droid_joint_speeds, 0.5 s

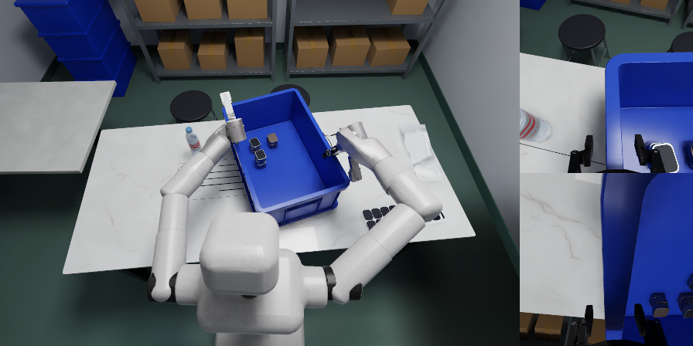R joints 114 49 -124 -73 -71 -58 -3, 555 -332 218, 33 11 -94, -31 95 0, 51. L joints -86 7 85 -41 -122 25 62, 719 118 222, 68 22 -70, 31 -95 0, 53. Camera -105 -40 1193, 51 2 -86, -1 -100 -2

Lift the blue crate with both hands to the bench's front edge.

[0.02, -0.04, -0.09, 0.01, 0.03, 0.06, -0.02, 1.00, 0.01, -0.02, 0.01, 0.04, 0.01, -0.01, -0.02, 1.00]
